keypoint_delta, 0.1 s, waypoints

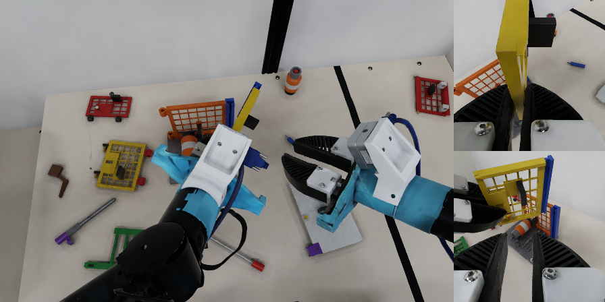R 104 431 191, -73 41 54, 63 11 77, 23. L -3 463 217, 23 57 79, 88 21 -41, 8. Camera 686, 0 91 42, 100 0 0

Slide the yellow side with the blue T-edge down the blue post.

R528517483505509501516517502 L522500517468500511479507498
